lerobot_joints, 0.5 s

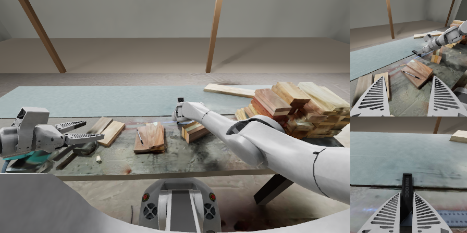R joints -44 6 -39 -41 43 -29 -30, 490 3 26, 69 5 -72, 6 -100 -1, 28. L joints 140 45 -51 -125 -41 27 -44, 164 360 252, 69 -49 -53, -57 -82 0, 116. Base. Camera -223 25 668, 75 0 -67, 0 -100 0
{"right_j1.pos": -44.0, "right_j2.pos": 5.5, "right_j3.pos": -39.4, "right_j4.pos": -41.2, "right_j5.pos": 43.1, "right_j6.pos": -28.9, "right_j7.pos": -29.6, "right_grip.pos": 24, "left_j1.pos": 140.1, "left_j2.pos": 44.5, "left_j3.pos": -50.9, "left_j4.pos": -124.5, "left_j5.pos": -41.4, "left_j6.pos": 27.2, "left_j7.pos": -44.2, "left_grip.pos": 97, "forward.pos": 0.0, "left.pos": 0.0, "turn_left.pos": 0.0}

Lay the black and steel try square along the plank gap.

{"right_j1.pos": -43.7, "right_j2.pos": 5.7, "right_j3.pos": -39.5, "right_j4.pos": -40.8, "right_j5.pos": 43.0, "right_j6.pos": -28.8, "right_j7.pos": -29.3, "right_grip.pos": 42, "left_j1.pos": 140.1, "left_j2.pos": 44.5, "left_j3.pos": -50.9, "left_j4.pos": -124.5, "left_j5.pos": -41.4, "left_j6.pos": 27.2, "left_j7.pos": -44.2, "left_grip.pos": 97, "forward.pos": -0.1, "left.pos": 0.0, "turn_left.pos": 0.0}
